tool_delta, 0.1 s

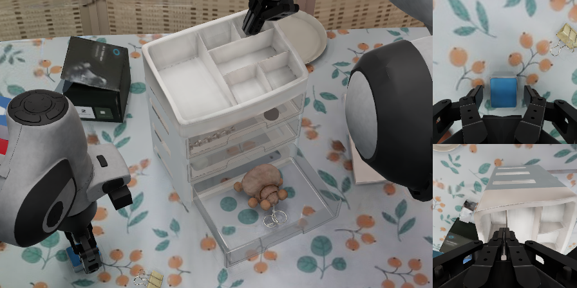R 56 714 788, -34 93 -14, 42 1 -91, 2. L -203 936 526, 1 100 -1, 46 -1 -89, 57. Camera 965, 0 79 61, 100 0 0

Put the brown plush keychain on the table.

R501508512498500499499 L505496488501500500499
